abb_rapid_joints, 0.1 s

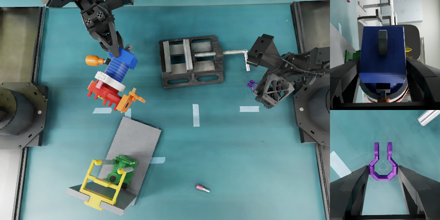R joints -18 -20 63 -1 36 17, 68 -267 40, 8 18 -98, 83 -56 -3, 32. L joints 52 25 23 -71 101 57, 119 125 158, -86 -51 -7, -12 7 99, 46. Camera -142 2 673, 23 2 -97, -1 -100 -2
T_ROB_R: MoveAbsJ [-18.4,-19.6,63.4,-0.9,36.3,16.6], vmax, fine, tool0;
T_ROB_R: g_MoveTo 31.9;
T_ROB_L: MoveAbsJ [52.3,25.1,22.7,-70.7,100.6,56.9], vmax, fine, tool0;
T_ROB_L: g_MoveTo 46.4;

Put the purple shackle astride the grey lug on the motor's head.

T_ROB_R: MoveAbsJ [-19.8,-22.1,63.3,1.1,29.0,6.6], vmax, fine, tool0;
T_ROB_R: g_MoveTo 20.5;
T_ROB_L: g_MoveTo 32.9;
